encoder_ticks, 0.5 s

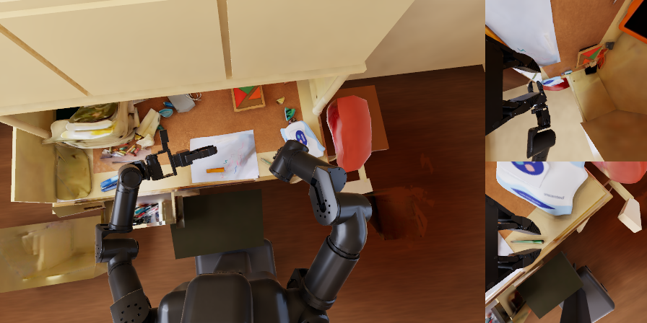R joints 50 -157 -19 -98 69 -37 -12, 434 -270 39, 1 0 -100, -76 65 0, 33. L joints -45 29 -31 -76 102 63 -8, 531 -1 149, 22 -95 -22, -34 -28 90, 49. Camera 279 -84 1187, 18 -2 -98, -13 -99 0
2619,264,1828,932,2838,1628,1907,33,1541,2382,1697,1181,3205,2763,1961,49

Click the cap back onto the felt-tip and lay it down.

2582,267,1828,918,2837,1609,1889,34,1541,2382,1697,1181,3205,2763,1961,50
